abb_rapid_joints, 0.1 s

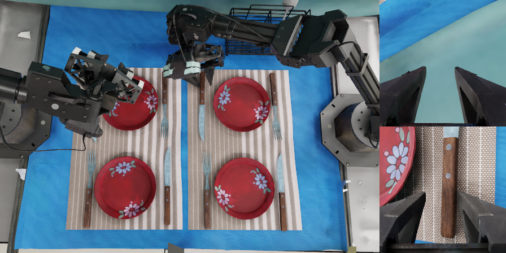R joints -24 51 -28 16 99 -112, 128 -42 25, -46 -35 -81, -3 92 -38, 32. L joints -6 -6 32 45 77 97, 107 177 182, 70 4 -72, 33 87 36, 27. Camera -167 14 799, 21 -3 -98, 2 -100 3
T_ROB_R: MoveAbsJ [-24.4,50.5,-28.5,16.4,99.4,-112.3], vmax, fine, tool0;
T_ROB_R: g_MoveTo 31.6;
T_ROB_L: MoveAbsJ [-6.3,-5.5,31.5,44.5,77.4,96.9], vmax, fine, tool0;
T_ROB_L: g_MoveTo 27.3;

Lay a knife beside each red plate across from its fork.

T_ROB_R: MoveAbsJ [-24.5,50.4,-28.6,16.4,99.5,-112.3], vmax, fine, tool0;
T_ROB_R: g_MoveTo 32.7;
T_ROB_L: g_MoveTo 27.9;
